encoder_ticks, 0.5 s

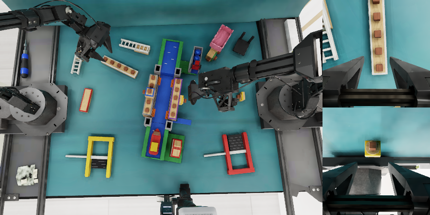R joints -7 15 32 -5 86 -4, 39 -271 65, 1 -69 -73, 100 0 1, 49. L joints 56 5 38 -36 52 111, 204 215 65, -24 -40 -89, -86 51 0, 40. Camera -164 7 800, 21 0 -98, -2 -100 0
1969,2224,2414,1994,3022,2008,49,2687,2101,2479,1635,2639,3312,40

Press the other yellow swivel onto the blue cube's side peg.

1964,2236,2422,2001,3020,2009,49,2687,2101,2479,1635,2639,3312,42
